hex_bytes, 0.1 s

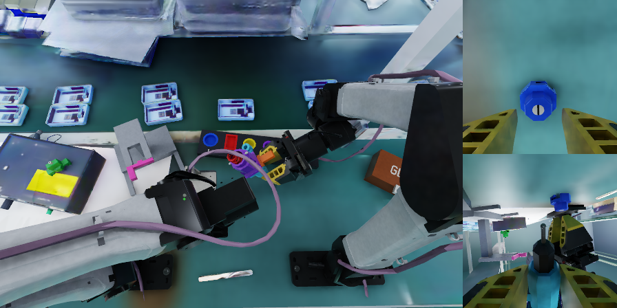R 73 481 178, -85 41 -33, 33 -8 -94, 26. L -57 533 82, 1 98 17, 100 -1 2, 39. Camera 590, 0 91 41, 100 0 0

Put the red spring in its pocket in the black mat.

82584879D8827BD897F1D82F83E7B47E18487ED946
